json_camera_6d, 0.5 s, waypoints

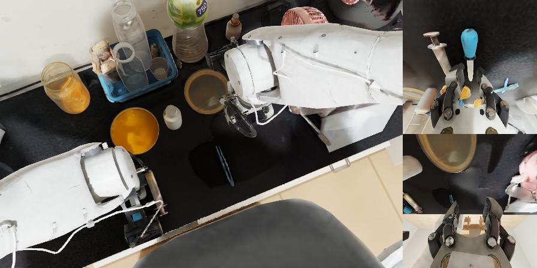R 97 -44 838, 0 24 97, 93 -37 9, 60. L -161 125 863, 0 24 97, -93 36 -9, 26. Camera 887, 0 -25 -97
{"right": {"position": [0.097, -0.044, 0.838], "rotation": [-0.379, -0.897, 0.227, 0.925, -0.369, 0.089], "gripper": 0.060}, "left": {"position": [-0.161, 0.125, 0.863], "rotation": [0.376, 0.899, -0.223, -0.927, 0.365, -0.090], "gripper": 0.026}}

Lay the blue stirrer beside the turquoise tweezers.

{"right": {"position": [0.097, -0.044, 0.838], "rotation": [-0.379, -0.897, 0.227, 0.925, -0.368, 0.088], "gripper": 0.060}, "left": {"position": [-0.178, 0.110, 0.831], "rotation": [0.610, 0.768, -0.195, -0.792, 0.590, -0.154], "gripper": 0.044}}
